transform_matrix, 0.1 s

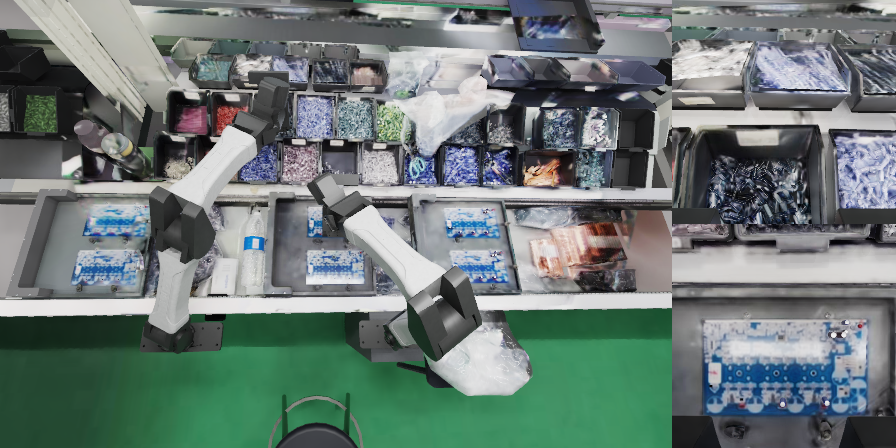R 262 -116 180, 32 0 -95, 0 -100 0, 24. L 584 43 229, 81 -2 -58, -1 -100 3, 18. Camera 36 -67 956, 31 -6 -95, -1 -100 6
right matrix: 0.946 -0.001 0.324 0.262 0.000 -1.000 -0.004 -0.116 0.324 0.004 -0.946 0.180; gripper: 0.024
left matrix: 0.585 -0.006 0.811 0.584 0.023 -0.999 -0.024 0.043 0.811 0.032 -0.584 0.229; gripper: 0.018

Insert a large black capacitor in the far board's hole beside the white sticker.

right matrix: 0.948 -0.001 0.319 0.262 0.002 -1.000 -0.007 -0.117 0.319 0.007 -0.948 0.178
left matrix: 0.596 0.049 0.802 0.585 0.045 -0.999 0.027 0.048 0.802 0.019 -0.597 0.207
